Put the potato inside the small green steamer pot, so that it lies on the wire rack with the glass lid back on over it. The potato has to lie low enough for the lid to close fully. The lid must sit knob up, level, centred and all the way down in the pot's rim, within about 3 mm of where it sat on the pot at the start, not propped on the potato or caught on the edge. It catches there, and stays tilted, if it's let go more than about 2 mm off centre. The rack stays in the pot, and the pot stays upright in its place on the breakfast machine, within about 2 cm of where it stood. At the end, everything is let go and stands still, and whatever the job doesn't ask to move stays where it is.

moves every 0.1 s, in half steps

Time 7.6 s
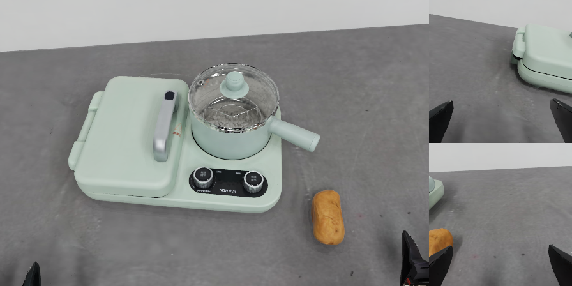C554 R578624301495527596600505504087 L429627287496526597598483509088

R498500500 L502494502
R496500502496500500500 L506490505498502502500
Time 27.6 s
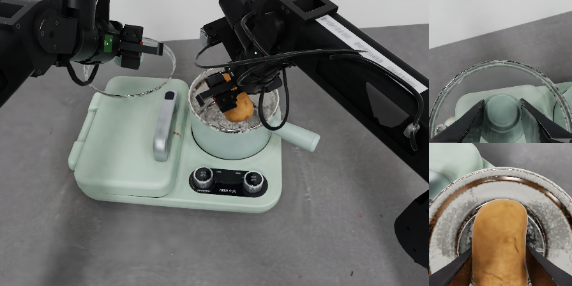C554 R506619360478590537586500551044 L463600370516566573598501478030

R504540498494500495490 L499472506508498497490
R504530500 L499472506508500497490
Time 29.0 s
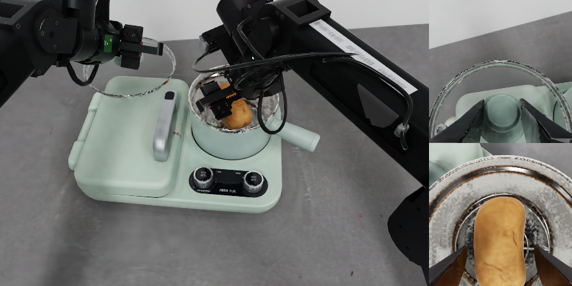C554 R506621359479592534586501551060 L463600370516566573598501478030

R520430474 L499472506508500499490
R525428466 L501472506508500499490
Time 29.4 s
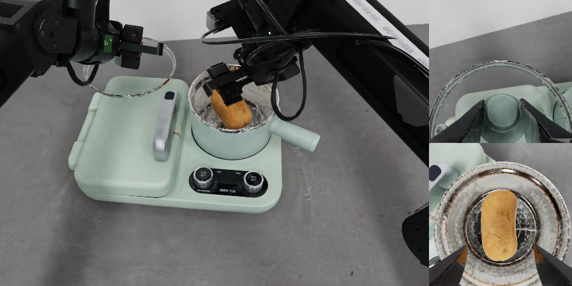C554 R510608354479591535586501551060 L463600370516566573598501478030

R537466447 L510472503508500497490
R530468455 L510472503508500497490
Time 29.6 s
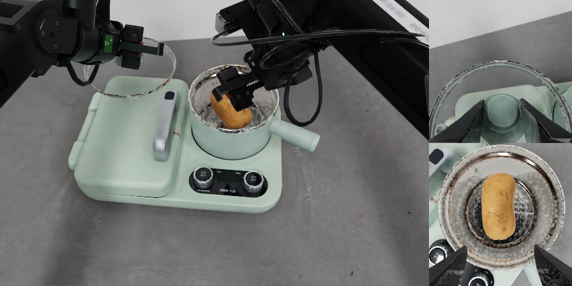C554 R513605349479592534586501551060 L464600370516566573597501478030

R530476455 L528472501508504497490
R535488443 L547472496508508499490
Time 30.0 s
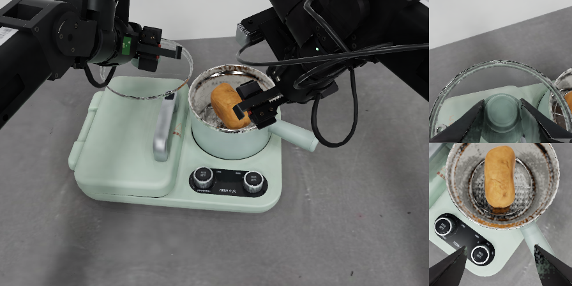C554 R520602338479592534586501551060 L472599368521566573596501472030

R537492445 L571478492506512497490
R539494443 L575480493506512499490
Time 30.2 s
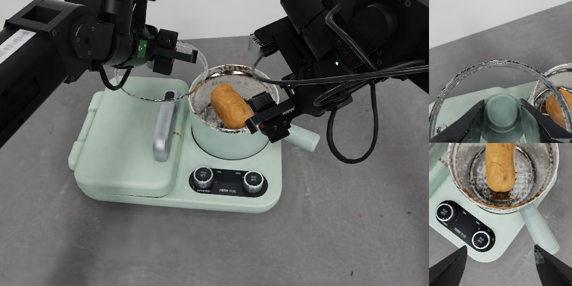C554 R523602332479592534586501552060 L479600367524566572595501468030

R527494462 L551478495506508499490
R523494466 L551480495506508499490
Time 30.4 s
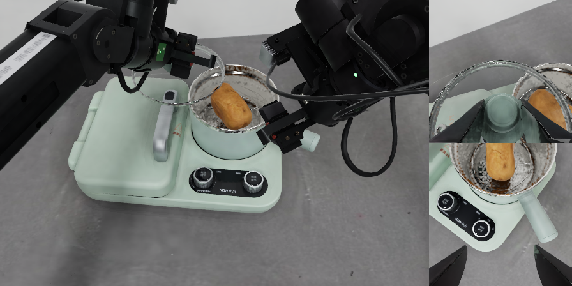C554 R525601329479592534586501552060 L485600366527566571593501464030

R525498462 L559480495506508497490
R532496455 L571482492506510497490
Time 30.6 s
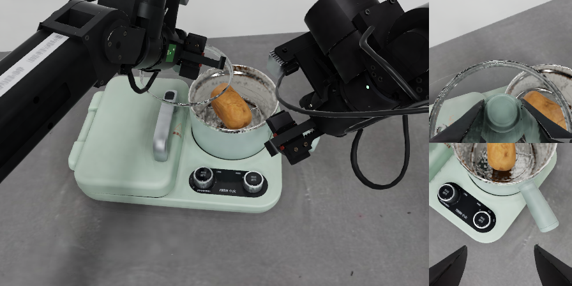C554 R528601325479592534585501552060 L490600365528565570592501462030

R525494468 L559482491504510496490
R518496478 L549484494504508496490
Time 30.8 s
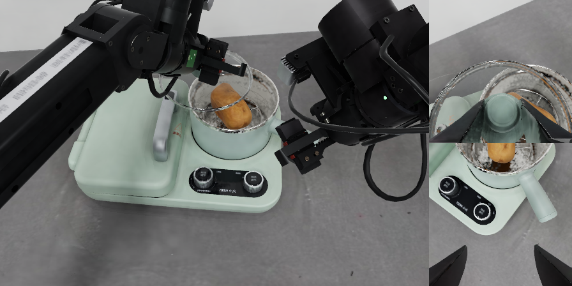C554 R530600322478591534585501552060 L497600363532565568590501457030

R516498481 L540486500504506496490
R516498481 L538486499506504499490
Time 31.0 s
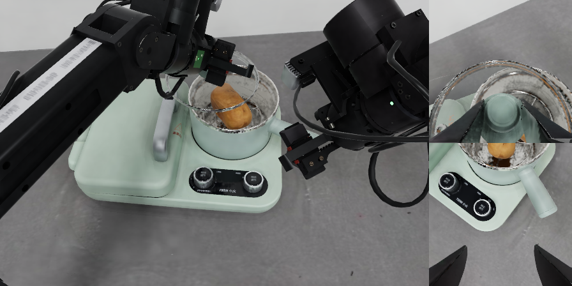C554 R531600320478591534585501552060 L500601363533566568590501456030

R514498483 L536488497506504499490
R511498487 L530484499506504497490
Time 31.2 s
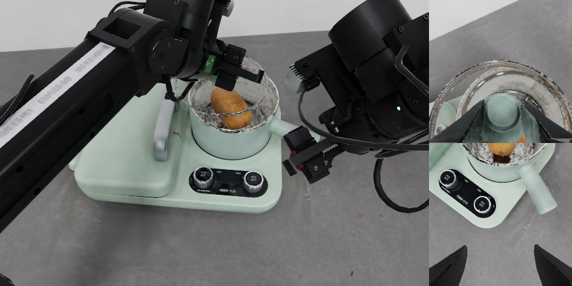C554 R531600319478591534585501552060 L504602362534566567589501453030

R509498491 L520484504506502497490
R509500493 L518484506506502497490
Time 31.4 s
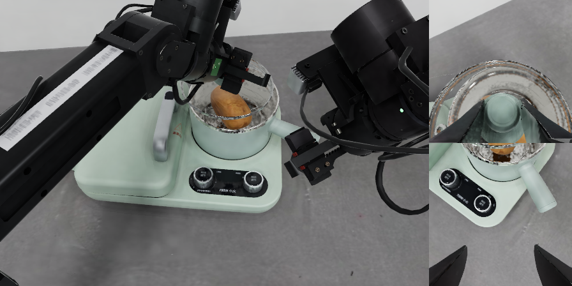C554 R531600318478591534585501552060 L505602361535566566588501453030

R509500493 L516484505506502497490
R509500493 L516484505507502495490
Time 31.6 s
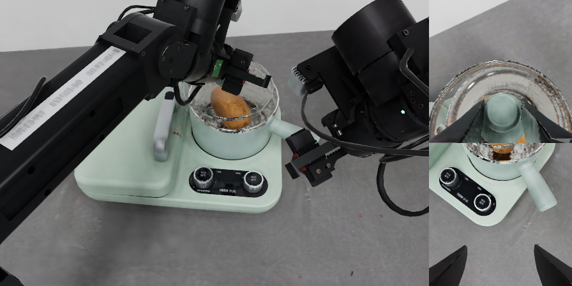C554 R532600318478591534585501552060 L506603362535566566588501452030

R507500495 L514482505507500495490
R506500497 L511486507507502495490
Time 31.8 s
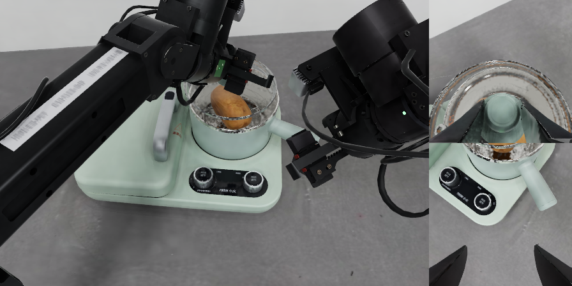C554 R532600318478591534585501552060 L507603362536566566588501452030

R506500497 L510494505506502497490
R506500497 L508494505504502496490
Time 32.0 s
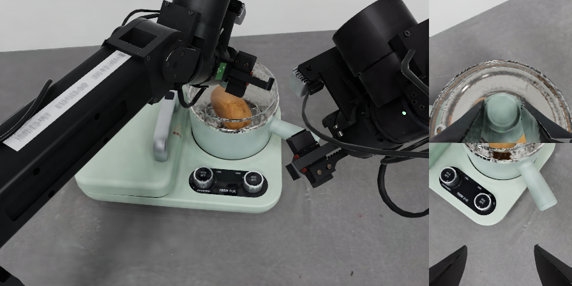C554 R532600318478591534585501552060 L507604362536566566587500451030

R506500497 L506486505506500497490
R506498497 L505478507506500497490
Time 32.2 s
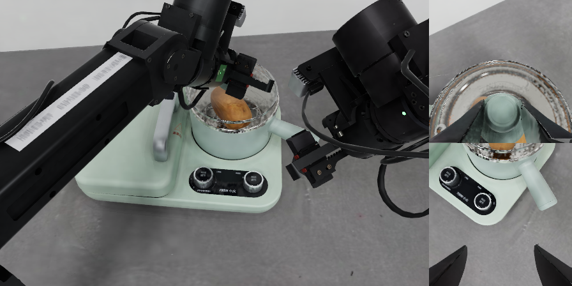C554 R532600318478591534585501552060 L507605362536566566587500451030

R506498497 L503478506506500497490
R504500498 L503478506506500497490
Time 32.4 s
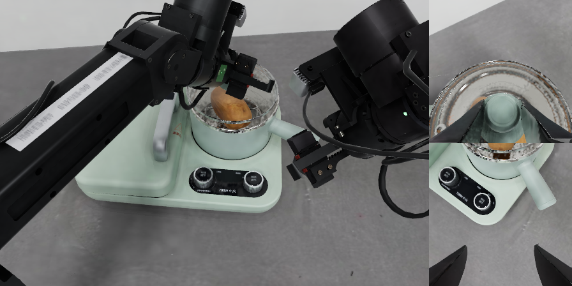C554 R532600318478591534586501552060 L507605362536566566587500451030

R504500498 L503478506506500497490
R504500498 L501478506506500497490
R504500498 L504478504506500497490
R504500498 L504478504506500497490
R504500498 L503478506506500497490
R504500498 L503478506506500497490
L503478506506500497490
L503478506506500497490
L502478504506500497490
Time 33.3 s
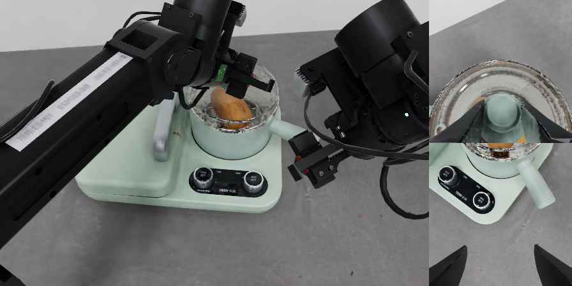C554 R532600317479591534586500551060 L507604362537565566587500451030

L502482504506500497490
L502484504
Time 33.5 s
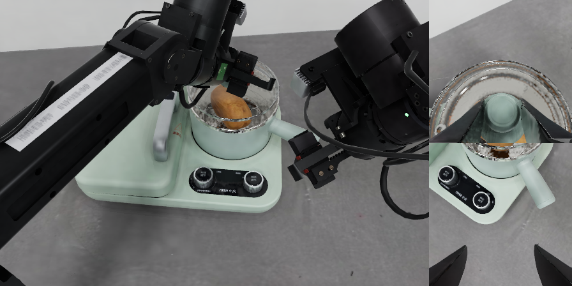C554 R532600317479591534586500551060 L508604362537565567587500451030

L500486502
L500488500
L500488500
L500488500
L500488500
L500486500
L500486500
L500486500
L500486500
L500486500
L500486500
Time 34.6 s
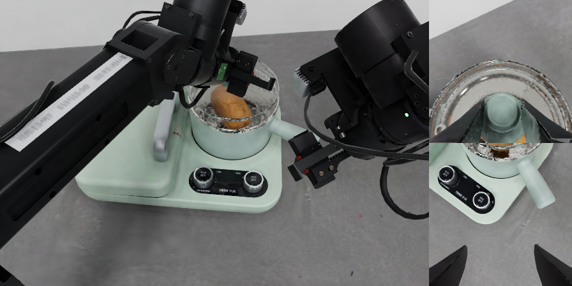C554 R532600317479591534586500551060 L508604362537564567587500451030

L500488500
L500490500
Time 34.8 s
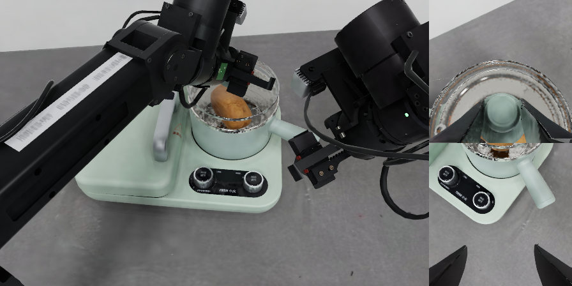C554 R532600317479591534586500551060 L508604362537564567587500451030

L500490500
L500492502
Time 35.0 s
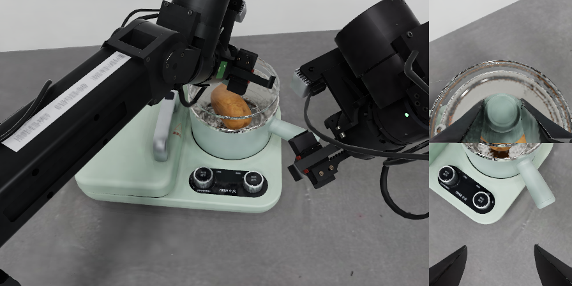C554 R532600317479591534586500551060 L508603362537564568587500451030

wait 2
L502498498
L502500498
L502508498
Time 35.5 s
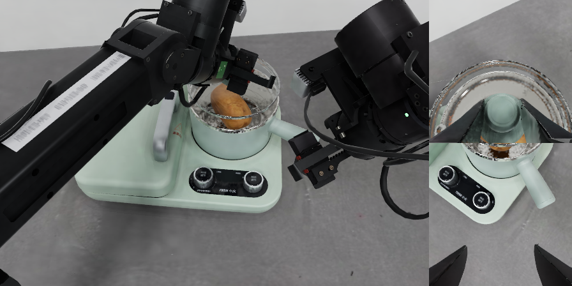C554 R532600317479591534586500551060 L508603362537563568587500451030

L502516498
L502518498
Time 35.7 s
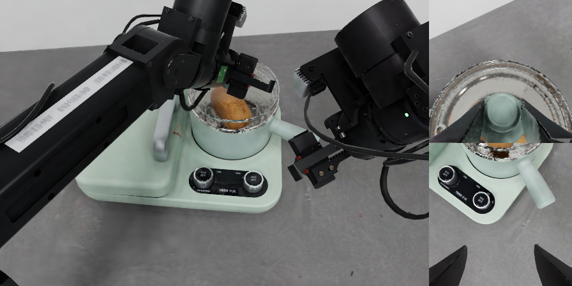C554 R532600317479591534586500551060 L508605362537564567587500451030

L502516500
L502510500
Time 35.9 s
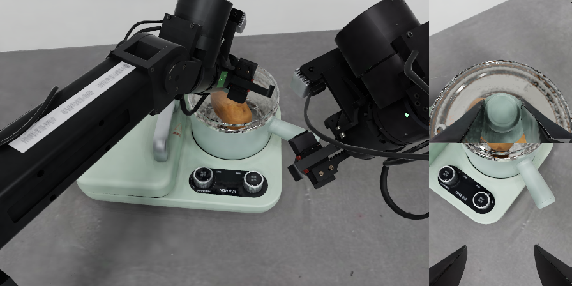C554 R532600317479591534586500551060 L508607362537564567587500451030

L502506500
L500506500
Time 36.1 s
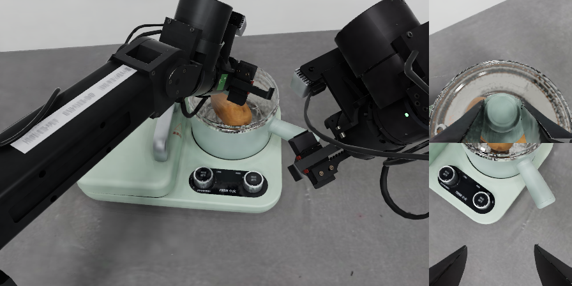C554 R532600317479591534586500551060 L508608362537564567587500451030

L500510500
L500508500
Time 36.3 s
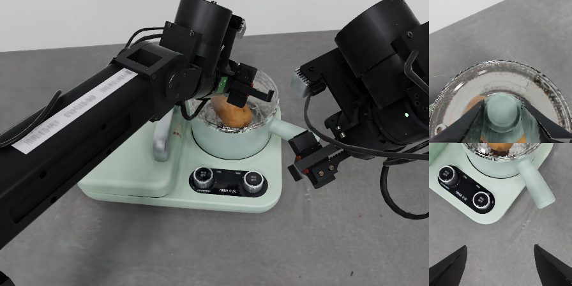C554 R532600317479591534586500551060 L508609362538563567587500451030

hold
hold
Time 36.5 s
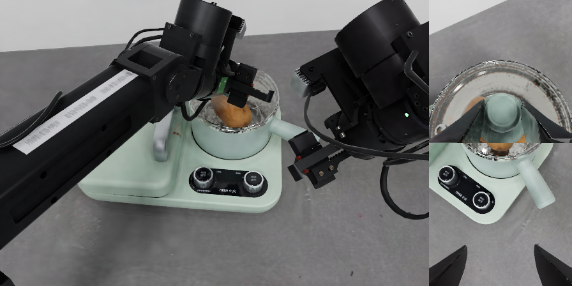C554 R532600317479591534586500551060 L508609362538563568587500451030

hold
hold
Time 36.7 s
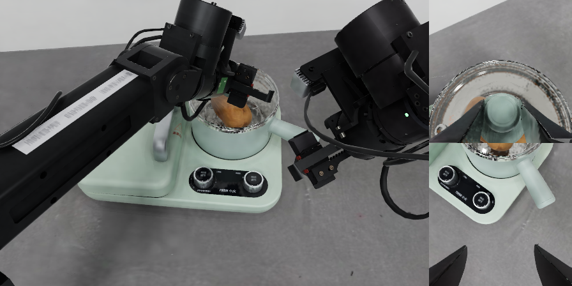C554 R532600317479591534586500551060 L508609362538563568587500451030

L500500500500500502527
L500502500498500502527
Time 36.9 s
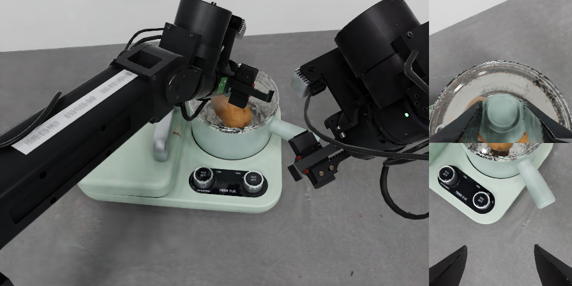C554 R532600317479591534586500551060 L508608362538563568587500451043

L500502498498500500522
L498512496
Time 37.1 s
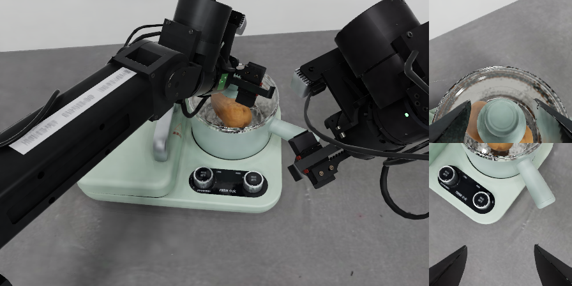C554 R532600317479591534586500551060 L508607362538561569587500451055

L496516496
L496518496496500504500
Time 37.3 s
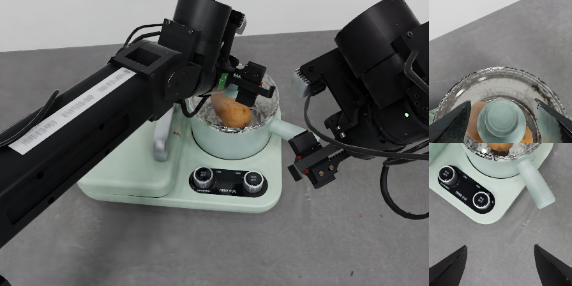C554 R532600317479591534586500551060 L508607362539561569587500451055

L498518496496500504500
L497514494494500503500
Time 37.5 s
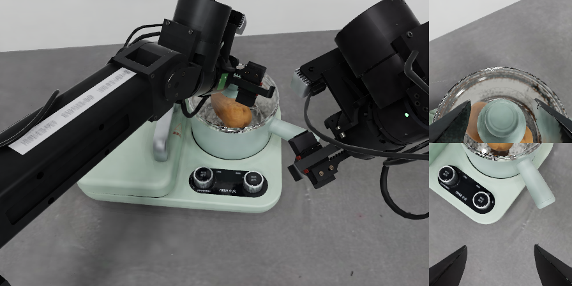C554 R532600317479591534586500551060 L508607362539561569587500451055

L495508491494500503500
L490490481494500503500
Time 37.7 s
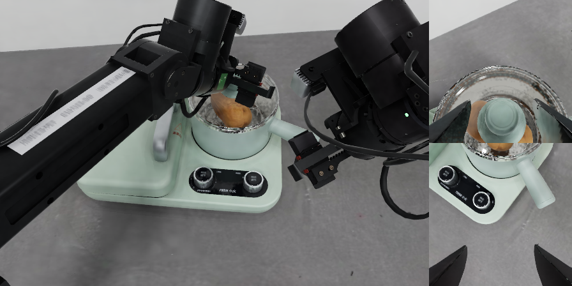C554 R532600317479591534586500551060 L508606362538562569587500451055

L484472472
L481458466
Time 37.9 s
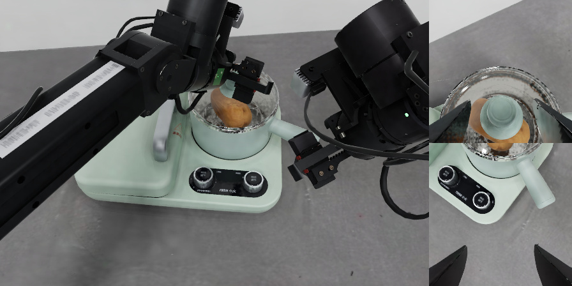C554 R532600317479591534586500551060 L507601360538561569587500451055

L481458464
L483472470494498503500
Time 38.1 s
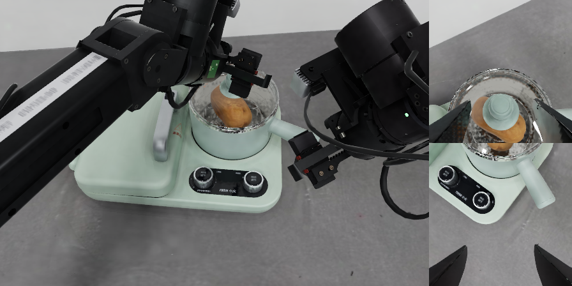C554 R532600317479591534586500551060 L505595357539561569587501451055

L486482475494498503500
L489498483494500503500
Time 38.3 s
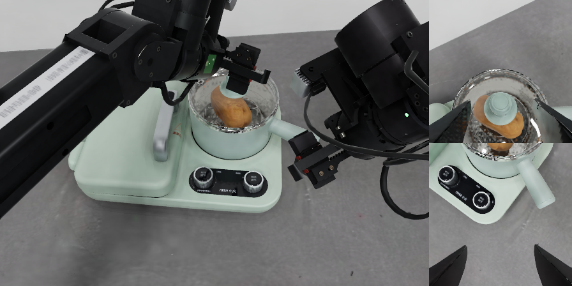C554 R532600317479591534586500551060 L504593355539561569587501451055

L493506487494500503500
L495512493494500503500
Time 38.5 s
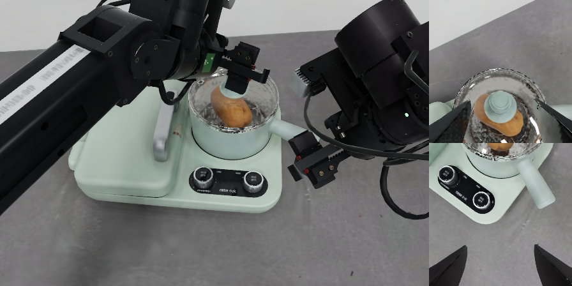C554 R532600317479591534586500551060 L504592355538561569587501451055

L497514494494498503500
L496514496
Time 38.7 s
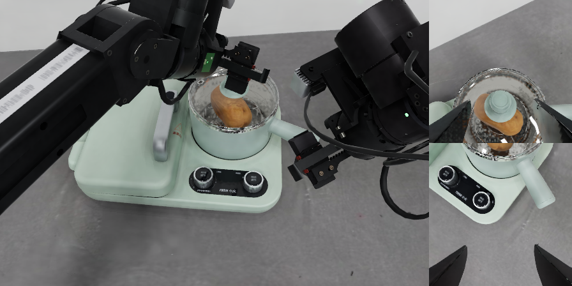C554 R532600317479591534586500551060 L504592355538561569587501451055

L496516496
L496514496
L496514496
L496514496
L496514496
L496514496
L496514496
L496514496
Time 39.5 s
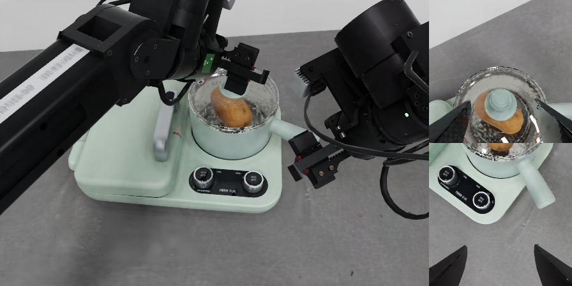C554 R532600317479591534586500551060 L504592354538562569587501451055

L498512498
L500508500
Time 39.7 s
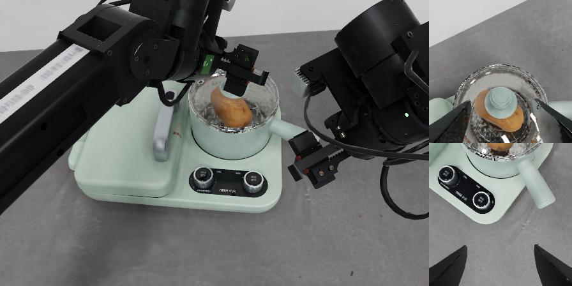C554 R532600317479591534586500551060 L504593354537563568587501451055

L500506500
L500508500
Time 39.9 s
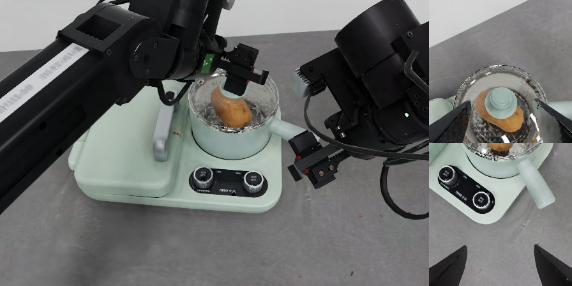C554 R532600317479591534586500551060 L504592354538563568587501451055

L500508500
L500508500
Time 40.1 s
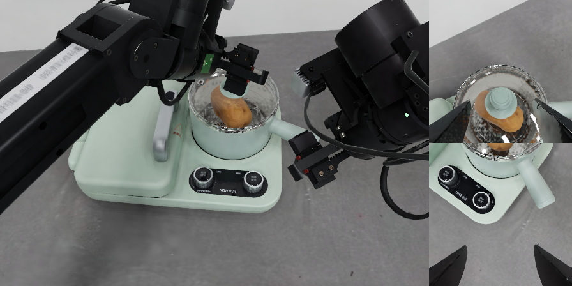C554 R532600317479591534586500551060 L504592354538563568587501451055

L500510500
L500510500
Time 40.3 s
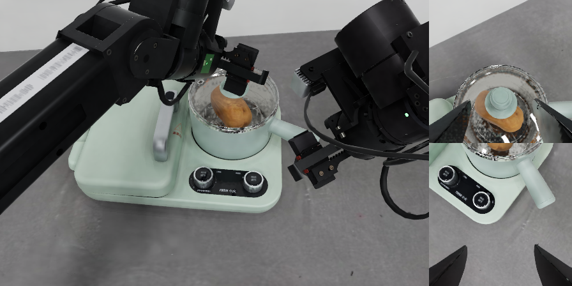C554 R532600317479591534586500551060 L504592354538563568587501451055

L500508500
L500508500
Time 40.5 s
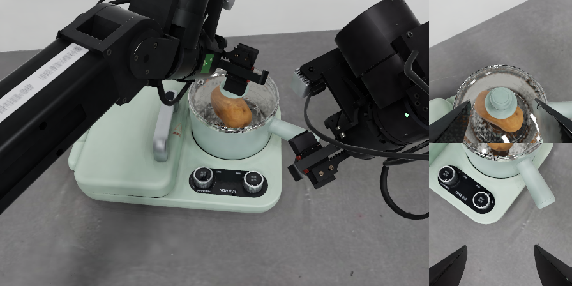C554 R532600317479591534586500551060 L504592354538563568587501451055

L500510500
L500508500
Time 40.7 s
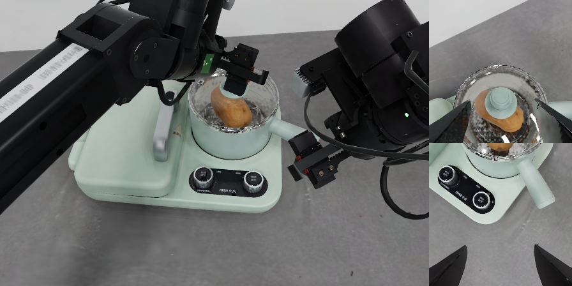C554 R532600317479591534586500551060 L504592354538563568587501451055

L500508500
L500508500
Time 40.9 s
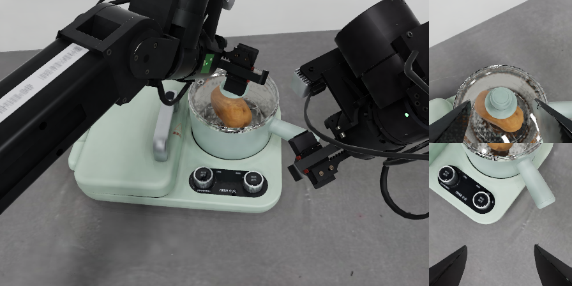C554 R532600317479591534586500551060 L504592354538563568587501451055

L500510500
L500510500
L502508500
L500508500
L500508500
L500508500
L500508500
L500508500
L500508500
L500508500
done
